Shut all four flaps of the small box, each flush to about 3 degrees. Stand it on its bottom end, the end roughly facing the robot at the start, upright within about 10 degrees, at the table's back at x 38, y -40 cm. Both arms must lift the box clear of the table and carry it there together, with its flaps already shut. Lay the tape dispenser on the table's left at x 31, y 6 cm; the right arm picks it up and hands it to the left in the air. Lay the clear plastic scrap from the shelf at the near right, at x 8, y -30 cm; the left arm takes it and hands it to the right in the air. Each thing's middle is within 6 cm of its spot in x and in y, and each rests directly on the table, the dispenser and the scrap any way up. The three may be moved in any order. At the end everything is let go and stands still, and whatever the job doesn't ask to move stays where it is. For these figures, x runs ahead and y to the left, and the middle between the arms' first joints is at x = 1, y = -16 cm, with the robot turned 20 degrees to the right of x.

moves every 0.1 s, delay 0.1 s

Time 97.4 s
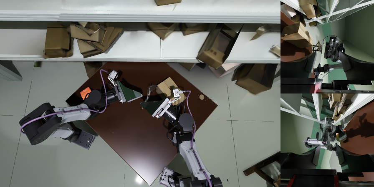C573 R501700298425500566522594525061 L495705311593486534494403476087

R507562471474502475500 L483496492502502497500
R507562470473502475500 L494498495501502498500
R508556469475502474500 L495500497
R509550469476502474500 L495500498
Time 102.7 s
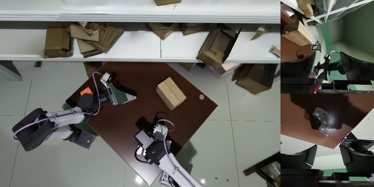C573 R511739246506599513595498469087 L491703309593483532491404475087

R499492501
R497492502
R496492503502500502500
R496493504502500502500
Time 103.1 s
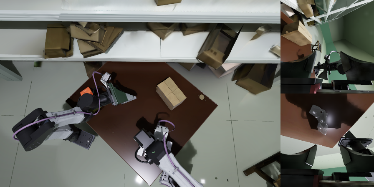C573 R512739245507599511595496469087 L491703309593483532491404475087

R497495503
R499498501
hold
hold
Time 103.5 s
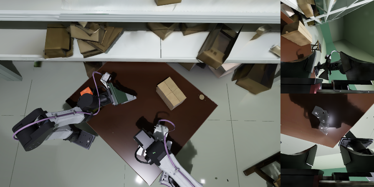C573 R511737245506599513595498469087 L491703309593483532491404475087

hold
hold
hold
hold
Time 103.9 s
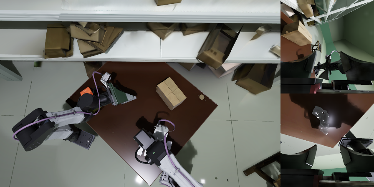C573 R511737245506599513595498469087 L491703309593483532491404475087

hold
hold
hold
hold
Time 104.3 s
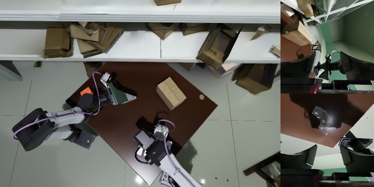C573 R511737245506599513595498469087 L491703309593483532491404475087

hold
hold
hold
hold
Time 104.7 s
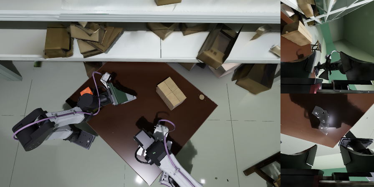C573 R511737245506599513595498469087 L491703309593483532491404475087

done
